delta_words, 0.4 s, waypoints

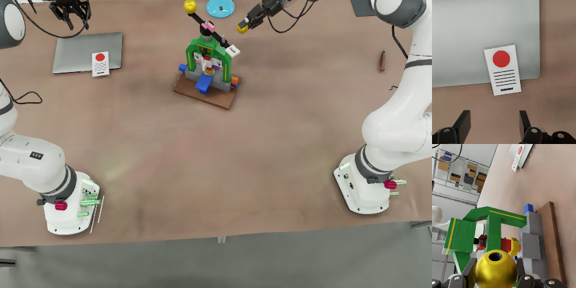R 94 858 883, -81 36 -46, 15 89 43, 46. L -537 838 876, 1 99 -17, 100 -1 0, 57. Camera 1057, -1 91 41, 100 1 0

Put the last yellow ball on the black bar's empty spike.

R left 21 up 63 near 55 tipnear 30 tipright 12 close 40 L right 0 open 1
